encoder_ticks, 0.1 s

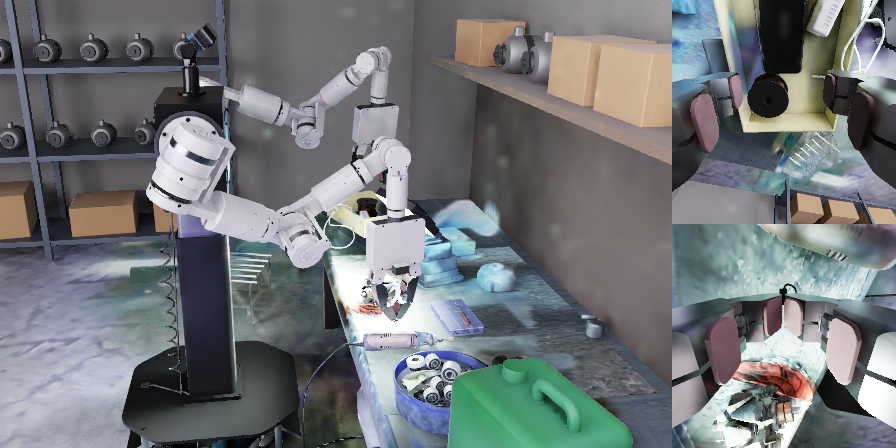R joints 150 -115 -82 -61 157 -120 -100, 513 -232 48, 0 0 -100, -97 -23 0, 17. L joints -157 -85 125 -75 -40 134 31, 565 422 236, -5 13 -99, -95 -32 0, 102. Camera 134 -1829 914, 13 93 -34, 99 -14 0
3758,736,1120,1352,3830,678,914,17,265,1086,3474,1194,1596,3574,2400,102

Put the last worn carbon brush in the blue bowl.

3799,744,1129,1326,3822,621,894,16,265,1086,3474,1194,1596,3574,2400,102
